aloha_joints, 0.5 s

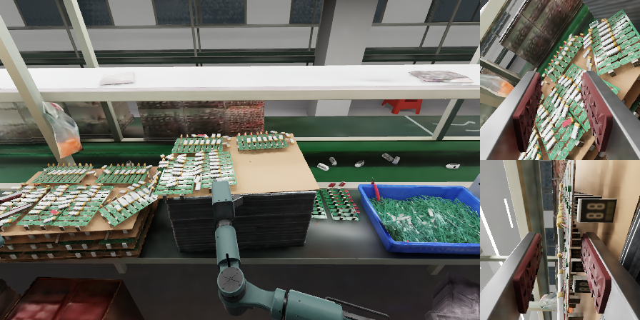R joints 143 -117 13 46 -52 -62 6, 663 65 283, 99 15 1, 1 0 -100, 24. L joints -51 -28 50 -139 -49 31 24, 540 518 343, 91 -26 -33, -42 -58 -69, 24. Base. Camera 157 1 715, 83 1 -56, 0 -100 -1
[-0.890, -0.491, 0.872, -2.421, -0.855, 0.539, 0.423, 0.28, 2.503, -2.043, 0.226, 0.799, -0.914, -1.082, 0.100, 0.28, 0.000, 0.000, 0.000]

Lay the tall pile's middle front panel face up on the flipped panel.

[-0.890, -0.491, 0.872, -2.422, -0.855, 0.539, 0.423, 0.27, 2.551, -2.071, 0.227, 0.696, -0.899, -1.033, 0.153, 0.00, 0.000, 0.000, 0.000]
